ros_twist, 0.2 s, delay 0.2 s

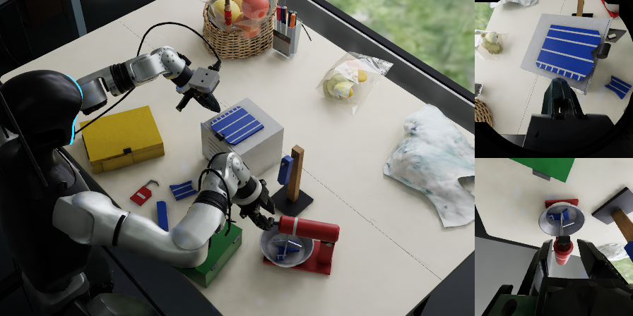R 334 -261 114, 32 -38 -87, 78 62 1, 39. L 434 38 141, 40 -55 -73, -91 -34 -24, 0. Camera -203 -794 1200, 42 49 -76, 77 -64 0

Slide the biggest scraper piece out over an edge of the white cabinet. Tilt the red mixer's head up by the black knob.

right_twist: {linear: {x: -0.002, y: -0.001, z: -0.003}, angular: {x: 0.01, y: 0.02, z: -0.01}}
right_gripper: {position: 0.035}
left_twist: {linear: {x: 0.001, y: -0.063, z: 0.003}, angular: {x: -0.01, y: -0.01, z: 0.00}}
left_gripper: {position: 0.000}
